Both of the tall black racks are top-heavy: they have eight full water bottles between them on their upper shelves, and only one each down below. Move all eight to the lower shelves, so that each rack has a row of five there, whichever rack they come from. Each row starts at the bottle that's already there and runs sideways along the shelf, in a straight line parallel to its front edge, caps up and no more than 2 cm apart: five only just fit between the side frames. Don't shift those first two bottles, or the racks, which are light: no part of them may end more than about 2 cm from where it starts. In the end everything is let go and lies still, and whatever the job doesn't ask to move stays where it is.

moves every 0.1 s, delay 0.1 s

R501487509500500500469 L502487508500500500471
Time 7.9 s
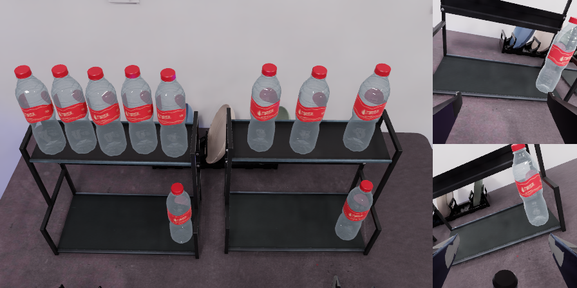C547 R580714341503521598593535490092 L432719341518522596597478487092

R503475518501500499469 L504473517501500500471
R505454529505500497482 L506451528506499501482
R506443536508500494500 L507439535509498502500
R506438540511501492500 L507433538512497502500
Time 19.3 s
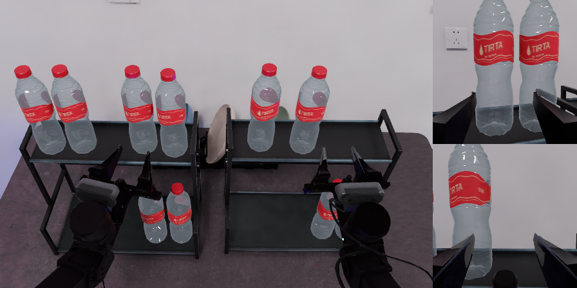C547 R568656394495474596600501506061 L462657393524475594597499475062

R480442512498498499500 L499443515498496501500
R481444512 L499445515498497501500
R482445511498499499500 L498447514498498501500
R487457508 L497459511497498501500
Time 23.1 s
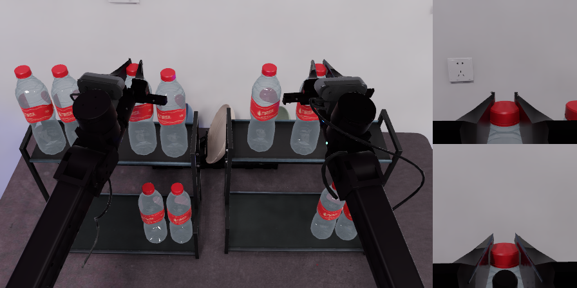C547 R557624417492482598600500508023 L464625417519484597598501481022

R501482492506500501490 L498481492506500498490
R501481492506500501490 L497481492506500498490
R501482492506500501490 L498482493506500498490
R501484493505500501490 L498483494506500498490
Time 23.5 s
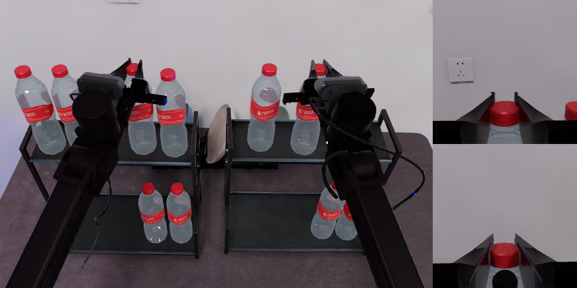C547 R557623417492481598600500508023 L464624417519483597598500481022

R501486494505500501490 L498486495505500498490
R500489495504500501490 L499492496503500499490
R500493496 L500496498
R500497498 L500498498
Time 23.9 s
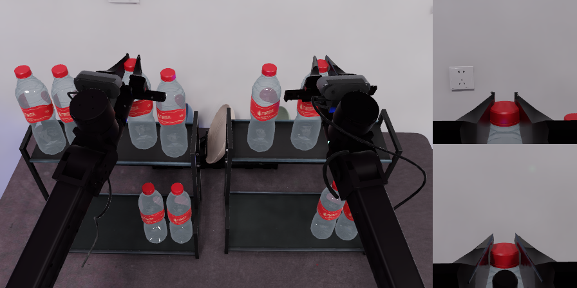C547 R557620415492477597600500508023 L464621416519479596598500481022

L499498498
R500502501 L499499499
hold
hold
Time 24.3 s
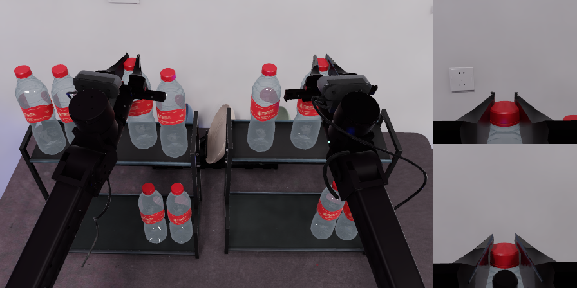C547 R557619415492476597600500508023 L464620415519478596598500481022

hold
hold
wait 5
R499496486 L495495486
R499492472 L491491472
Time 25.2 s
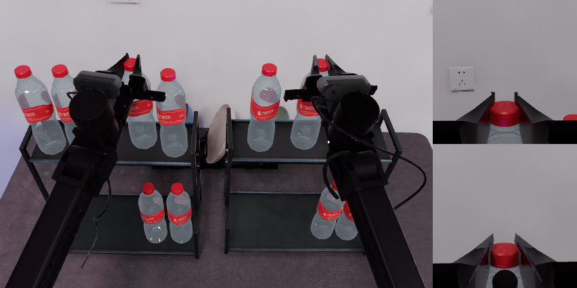C547 R557620414492477597600500508023 L464621415519479596598500481022

R498491454 L483489454
R496492442501501500490 L478491444
R496509448 L477507449
R497524459500502500490 L479522458
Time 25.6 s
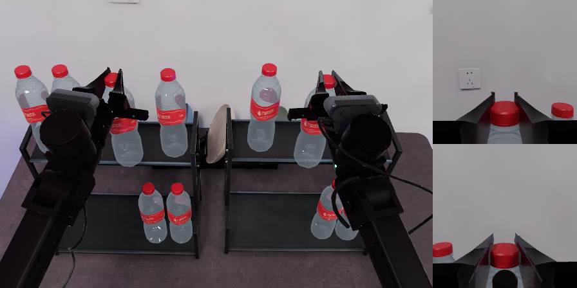C547 R555618394492476597600501508023 L455618394518477596598500481022

R498546475499503500490 L481545473
R498560483498504499490 L482559482
R498565490500503499490 L483564491
R499563495501503500490 L485563495
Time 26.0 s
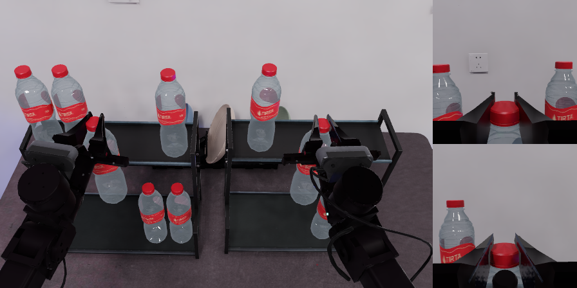C547 R555641386496480598600500504023 L447640385518480596598500482022

R501560500503503501490 L487560499
R501559503503503501490 L488560502
R503558508503503500490 L490559507
R505559513503502500490 L492560510
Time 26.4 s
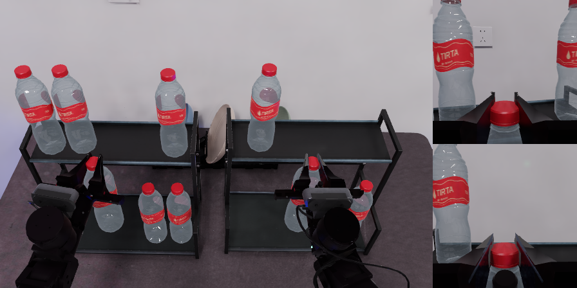C547 R555667387500479598600500500023 L442666386518480596598500481022

R510556522503502500490 L499558519
R514552528 L503556526
R513540526 L509543528
R511531522 L512532527
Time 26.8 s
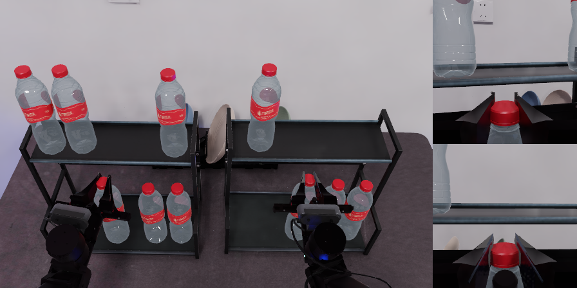C547 R561690397504479598600499496023 L443690395519481596598500481022

R506522515 L512522519
R503519511 L508517513
R500513506 L503514507
R499511504 L501514505
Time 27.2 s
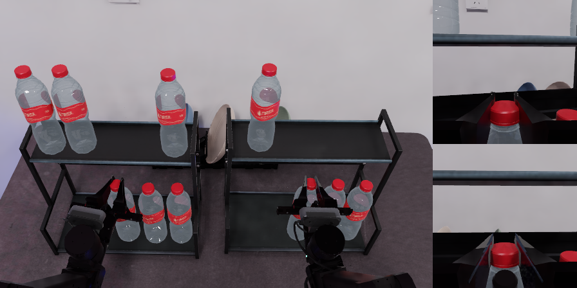C547 R563699401503478598600500497023 L446699400520479596598499480022

R498509502 L501512503
R498510501 L501512502
R499507500500500500526 L500510501499499501527
R499505500500500500526 L500507501499499501527
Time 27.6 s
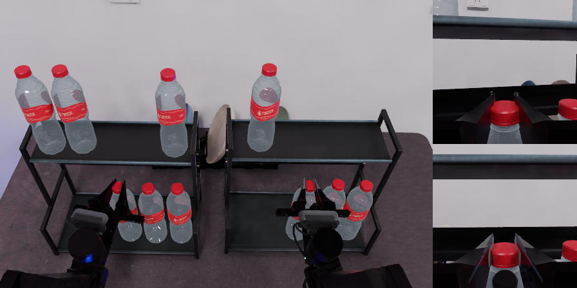C547 R563699401503474597600501497030 L446700401519476595598499480030

R499509501497500499517 L501509502498499501518
R498524505491500498500 L501525505491499501500
R497528506489500498500 L501529506489499502500
R497528505489500498500 L501530506489499502500
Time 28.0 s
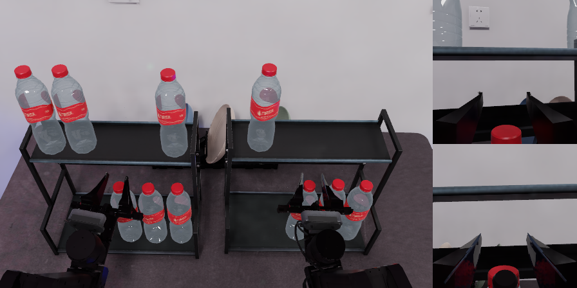C547 R564695401503468595600502497047 L446696400519469593598500480048

R498523504491500498500 L501525505491500501500
R499516503494500499500 L501516503494500501500
R500509502496500499500 L501508501497500500500
R500505501 L500504501
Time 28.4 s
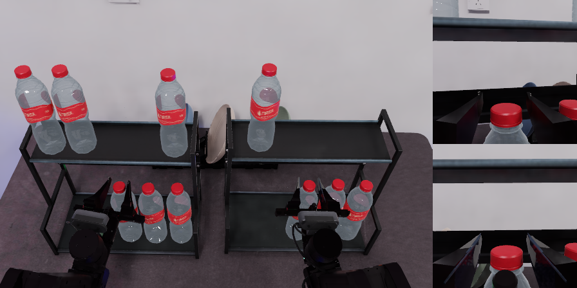C547 R563701402502475597600501498047 L447701401519476595598500481048

hold
hold
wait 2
R501496483499499500500 L498496487
R501493467497498500500 L496491475
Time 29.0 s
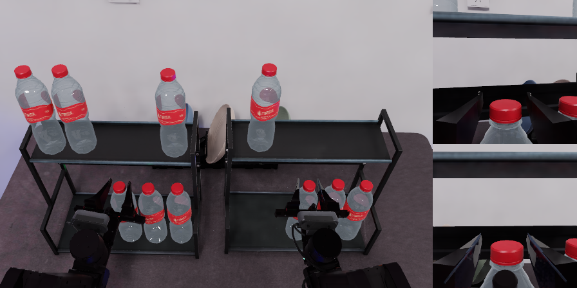C547 R563701400502478597600500498047 L446703399519478596598500481048

R504482450494495500500 L500472471501501500514
R507476441489493499500 L505457474501501500515
R510479437487492499500 L517448483501502500508
R514489436484492499500 L525445492
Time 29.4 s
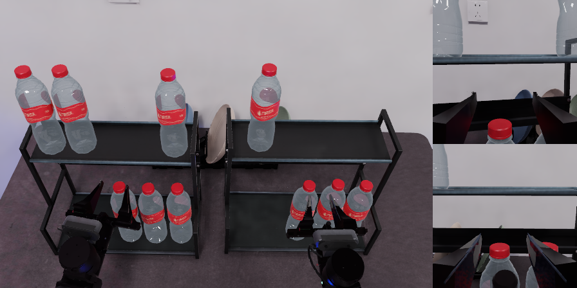C547 R567689377496484599600500504047 L448687390520475595598499479062

R513501448487494499500 L531443502500502501500
R509505459491496500500 L532443507500502501500
R504507479494498500500 L532444510500502501500
R501502493 L531443510500502501500
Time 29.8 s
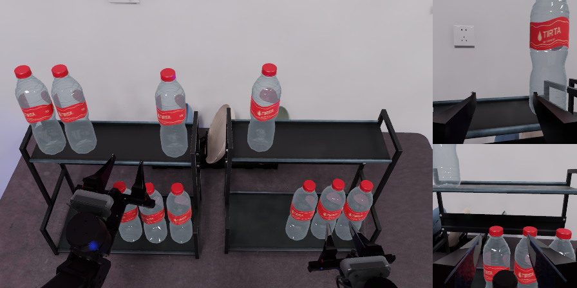C547 R571689361491495599600500509047 L461663392523472593597499475062

L529443511
R500497499 L528442511499501501500
R500496499 L526443511499501501500
R500496499 L525445510499501501500
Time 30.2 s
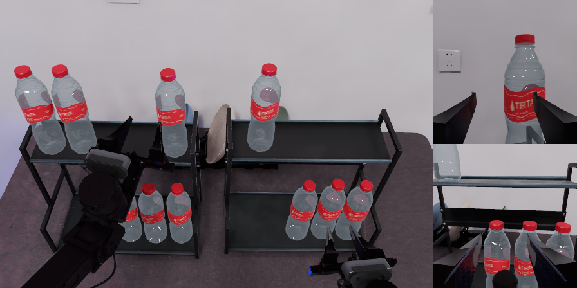C547 R571690361491497600600500509047 L472639396525470592596499473062

R500497500 L520457508
R500498500 L516468506
R500498500 L508486504
R500498500 L504498502
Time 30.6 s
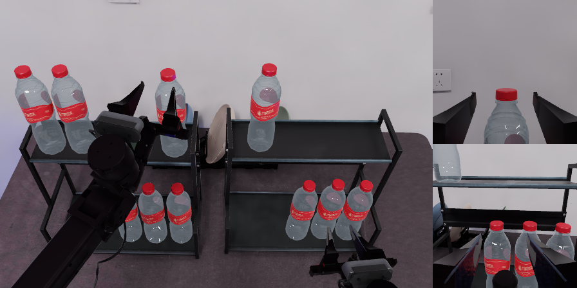C547 R571690361491497600600500509047 L478625398526471592596499473062

R500498500
hold
L500498499
L500498499
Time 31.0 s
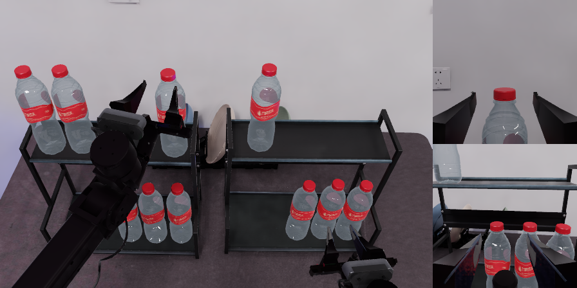C547 R571689361491497599600500509047 L478626399526472593596499473062

hold
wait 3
L503499510
L506498521
L508501530
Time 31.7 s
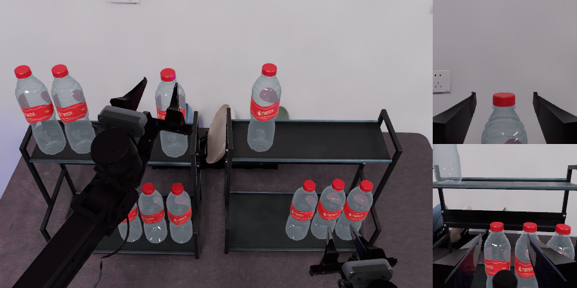C547 R571689361491497599600500509047 L480624402525471592596499473062

L508504534
L507503526500501500487
L505503518500501500487
L502501509500501500460
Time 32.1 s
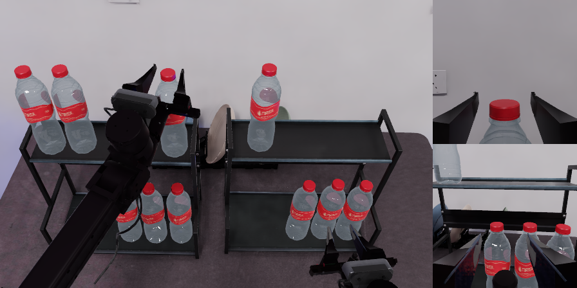C547 R571689361491497599600500509047 L482625412525471592597500474050

L500500503499501500460
L500501501499501500474
L500501501500501500486
L500501501500501500487
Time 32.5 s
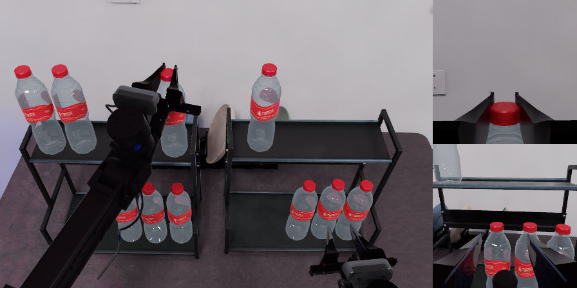C547 R571689361491497599600500509047 L482625413525472593596500474023

L501501501500501500488
L500501501500500500489
hold
L499495500
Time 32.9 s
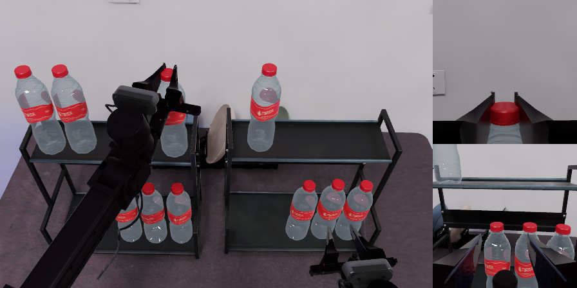C547 R571689361491497599600500509047 L482625413526472592596500473022

L499489498
L498484497
L497480495
L497481493502500498490
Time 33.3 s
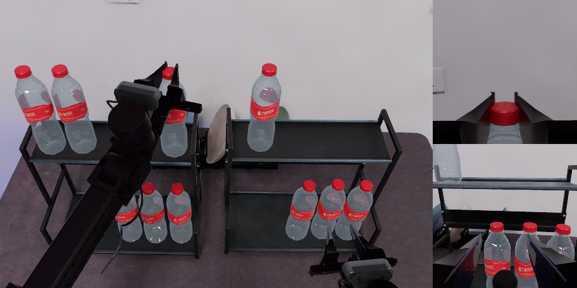C547 R571689361491497599600500509047 L483625414526477594596501473022

L496481492504500497490
L496481492505500497490
L496481492506500497490
L496481492506500497490
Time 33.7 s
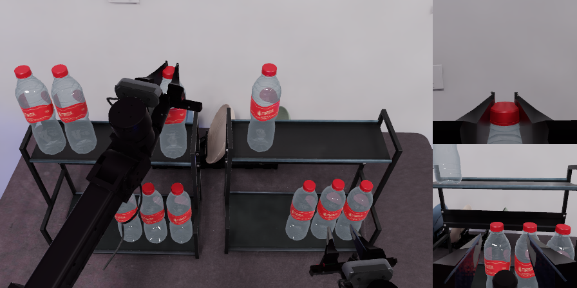C547 R571689361491497599600500509047 L483625414527478594596501473022

L496480492506500497490
L496482492505500497490
L496483493505500497490
L497488495504500498490
L498492496
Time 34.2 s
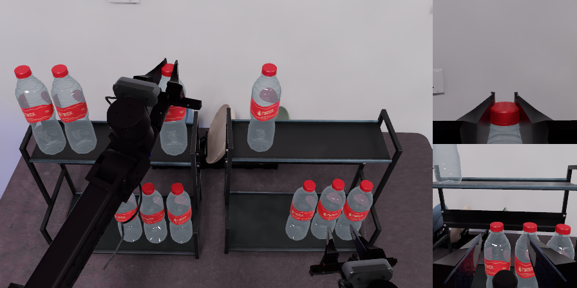C547 R571689361491497599600500509047 L483622414526475593596500473022

L498494496
L499496497
L499498498
hold
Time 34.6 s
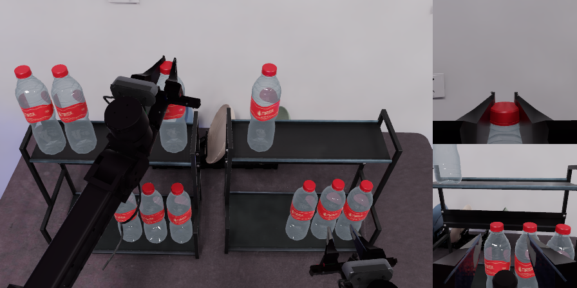C547 R571689361491497599600500509047 L482620413526473593596500473022

hold
hold
hold
hold
